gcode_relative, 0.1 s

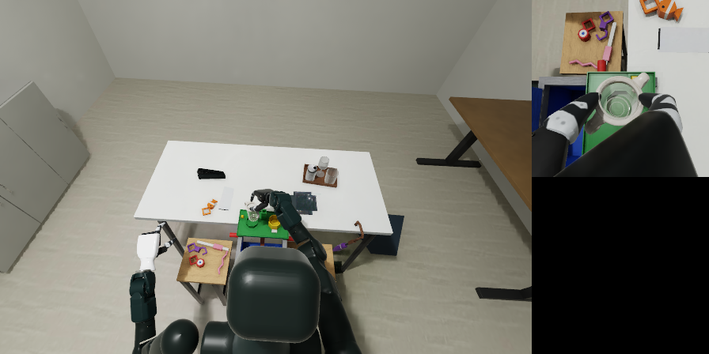R 546 103 185, -12 54 -83, 99 7 -10, 37, tips 9 68 189, 25 124 187, 7 87 132, -14 98 127, -34 112 121. L 376 433 178, 84 -38 -38, 53 52 66, 69, tips 8 84 192, -3 154 195, 15 94 146, 37 102 140, 57 114 132. Camera -41 1 1134, 62 4 -78, 10 -99 2

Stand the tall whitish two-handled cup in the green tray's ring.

T1 G91 G1 X-1.2 Y0.9 Z-1.3 A0.1 B0.6 C-0.3 S15.4
T2 G91 G1 X0.0 Y0.0 Z0.0 A0.0 B0.0 C0.0 S73.6
